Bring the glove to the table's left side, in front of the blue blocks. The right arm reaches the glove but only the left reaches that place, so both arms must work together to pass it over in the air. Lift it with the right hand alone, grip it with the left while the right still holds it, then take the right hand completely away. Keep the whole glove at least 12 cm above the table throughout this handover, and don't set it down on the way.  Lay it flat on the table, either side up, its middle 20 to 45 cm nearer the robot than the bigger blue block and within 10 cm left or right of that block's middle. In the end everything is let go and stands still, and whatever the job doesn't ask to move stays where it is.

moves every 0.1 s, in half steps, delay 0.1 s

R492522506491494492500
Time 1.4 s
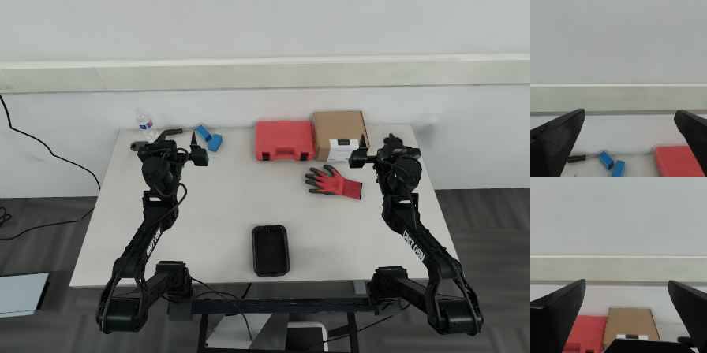C559 R586665386496495600600501505080 L441666389505497600600500495080

R483546514482488485500
R470578524469476472500
R462600530460470464500
R456618533452466458494
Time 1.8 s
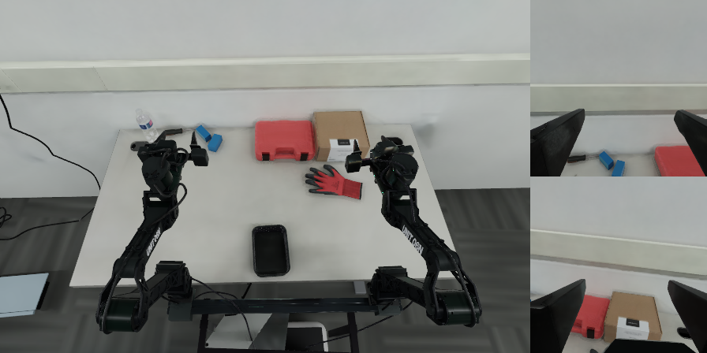C559 R581679390482515597597486520080 L441666389505497600600500495080

R458622534450466457494
R458622534450464457494
R455624534450464457500
R456622533450464457500
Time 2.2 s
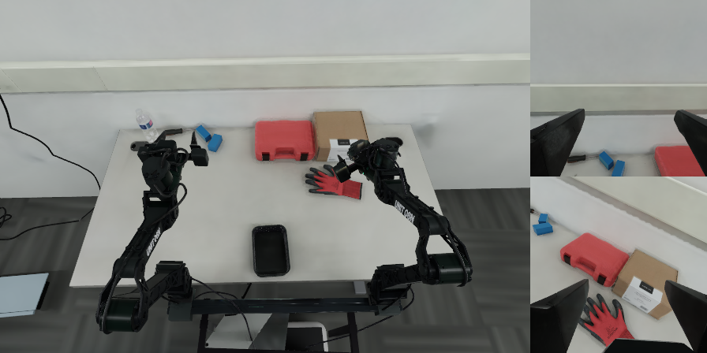C559 R572703397470554579581471550073 L441666389505497600600500495080

R458622531450464457500
R458624531452464455495
R459622533452464455495
R461622531450464457494
